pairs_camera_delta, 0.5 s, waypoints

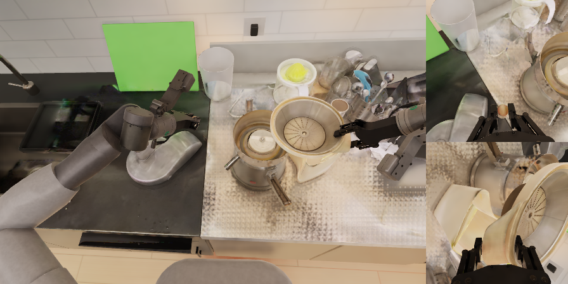R 354 -8 683, -48 22 85, -78 -55 -30, 47. L -57 -71 758, 42 -18 89, 85 41 -32, 16. Camera 911, -7 -51 -86

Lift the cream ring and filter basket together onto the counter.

R: position x=+180 y=+86 z=-47 rotation rx=+1.5 ry=+13.1 rz=+21.6 grip=-45 | L: position x=+0 y=+0 z=+0 grip=-16
